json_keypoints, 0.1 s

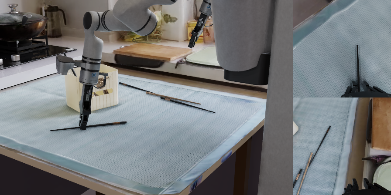R 339 -326 172, 37 8 -93, 21 -98 -1, 19. L 407 278 12, 12 14 -98, 75 -66 0, 20. Camera -435 1183 511, 52 -79 -32, -84 -55 -1
{"right": {"points": [294.9, -336.3, 283.2, 334.9, -307.2, 172.1, 343.0, -345.6, 171.9]}, "left": {"points": [392.7, 261.2, 130.3, 421.9, 264.3, 12.3, 392.1, 290.7, 12.3]}}

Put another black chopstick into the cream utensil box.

{"right": {"points": [294.8, -336.3, 283.2, 334.9, -306.7, 172.2, 343.1, -345.5, 171.9]}, "left": {"points": [392.6, 261.3, 128.7, 417.9, 267.9, 10.6, 396.3, 287.2, 10.6]}}
